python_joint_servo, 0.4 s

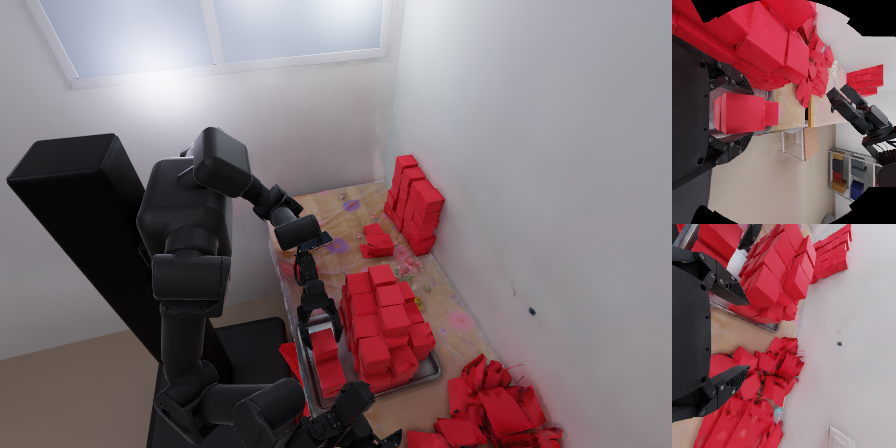R joints 13 -12 -45 -132 18 51 80, 378 -440 204, 75 31 -58, 39 -92 1, 108. L joints -32 15 -67 -122 27 66 -10, 262 -220 124, 8 -76 -64, -99 -11 0, 73. Camera 213 -674 1056, 13 70 -70, 98 -18 0
right.servo_j([0.233, -0.210, -0.790, -2.312, 0.322, 0.890, 1.399])
right.gripper.move(0.108)
left.servo_j([-0.563, 0.265, -1.167, -2.131, 0.478, 1.154, -0.170])
left.gripper.move(0.073)

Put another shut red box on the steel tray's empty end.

left.servo_j([-0.547, 0.400, -1.037, -2.369, 0.580, 1.296, -0.183])
left.gripper.move(0.078)
